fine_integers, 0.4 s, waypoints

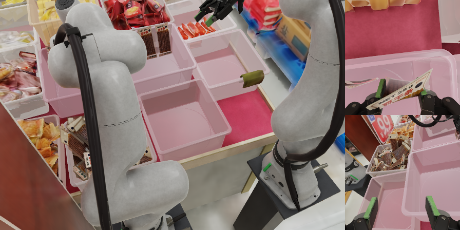R 533 -185 385, -22 89 -40, 93 6 -37, 76. L 752 197 187, 26 -19 -95, -17 -97 15, 52. Camera -283 304 1113, 53 -24 -82, -41 -91 0
53323,-18490,38458,-15558,-13077,-5879,7587,75245,19683,18698,29312,-2194,4075,5183

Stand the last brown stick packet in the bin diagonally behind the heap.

53321,-18489,38459,-15545,-13078,-5870,7610,75470,19693,18697,29330,-2115,4080,1367
